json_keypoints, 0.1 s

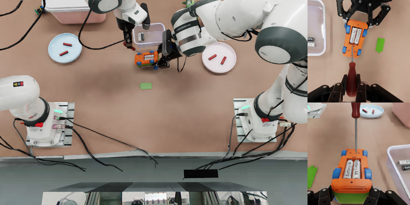R 283 -17 57, 4 74 -67, 100 -5 1, 61. L 296 99 188, -16 4 -99, -98 -14 16, 24. Camera -242 -14 1030, 28 0 -96, -2 -100 -1
{"right": {"points": [277.9, -106.0, 137.8, 242.4, -15.6, 56.5, 323.3, -19.4, 57.2]}, "left": {"points": [315.7, 94.3, 306.5, 274.6, 96.3, 191.6, 317.2, 102.4, 184.8]}}

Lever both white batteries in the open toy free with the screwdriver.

{"right": {"points": [276.4, -109.3, 131.6, 260.2, -21.2, 49.2, 301.3, -23.5, 48.9]}, "left": {"points": [312.3, 89.1, 299.0, 284.8, 94.9, 181.9, 304.7, 97.7, 179.2]}}
